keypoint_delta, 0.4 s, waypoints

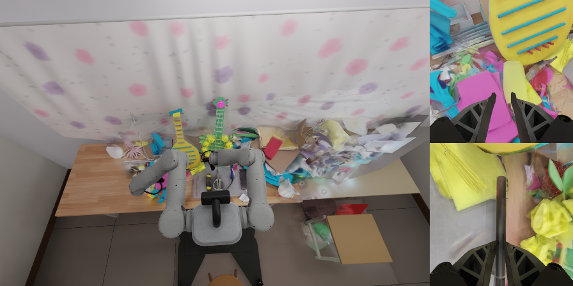R -56 1341 591, -20 93 31, 1 -32 95, 11. L -397 1215 449, 21 79 58, 94 -1 -33, 24. Camera 1374, -1 87 49, 100 2 0

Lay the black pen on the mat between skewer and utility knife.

R508476484501495513501502492 L500500500504500498496500502
